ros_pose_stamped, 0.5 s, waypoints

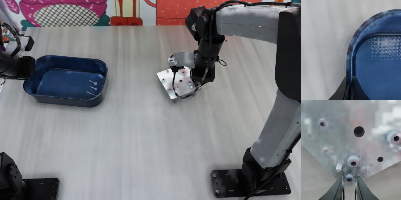R 306 -202 58, 0 0 -100, 97 -23 0, 15. L 366 332 51, 45 -11 -89, -13 -99 5, 4. Camera -118 -12 636, 53 -5 -85, -5 -100 3
right_pose: {position: {x: 0.3058, y: -0.2023, z: 0.0579}, orientation: {x: -0.783, y: -0.622, z: 0.001, w: 0.002}}
right_gripper: {position: 0.0151}
left_pose: {position: {x: 0.3655, y: 0.3325, z: 0.0509}, orientation: {x: 0.969, y: -0.058, z: 0.235, w: 0.041}}
left_gripper: {position: 0.0044}

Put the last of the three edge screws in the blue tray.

right_pose: {position: {x: 0.3049, y: -0.2026, z: 0.0525}, orientation: {x: -0.783, y: -0.622, z: 0.008, w: 0.005}}
right_gripper: {position: 0.0115}
left_pose: {position: {x: 0.3655, y: 0.3325, z: 0.0509}, orientation: {x: 0.969, y: -0.058, z: 0.235, w: 0.042}}
left_gripper: {position: 0.0008}
